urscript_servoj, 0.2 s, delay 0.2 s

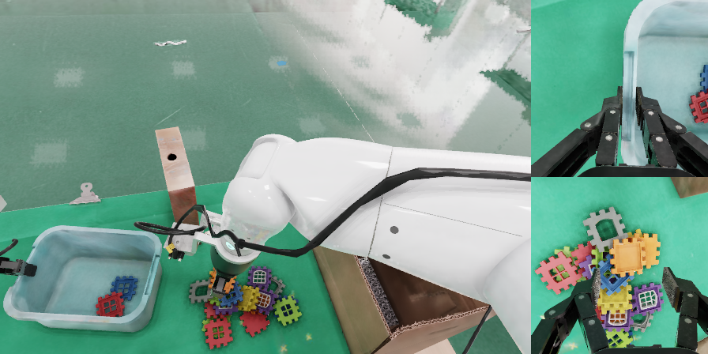R joints 101 -76 -94 66 -109 -67 81, 490 -89 105, 21 9 -97, 89 -43 16, 64. L joints -94 63 65 -32 103 64 -75, 566 282 108, 28 -14 -95, -26 -96 7, 13. Camera 222 -55 745, 60 -22 -77, -23 -97 10
servoj([1.7577, -1.3200, -1.6489, 1.1544, -1.9012, -1.1629, 1.4221]) # right
rq_move(90) # right
servoj([-1.6319, 1.0951, 1.1336, -0.5626, 1.7908, 1.1160, -1.3043]) # left
rq_move(220) # left

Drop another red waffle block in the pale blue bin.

servoj([1.7536, -1.3084, -1.6450, 1.1615, -1.9064, -1.1668, 1.4235]) # right
rq_move(89) # right
rq_move(247) # left
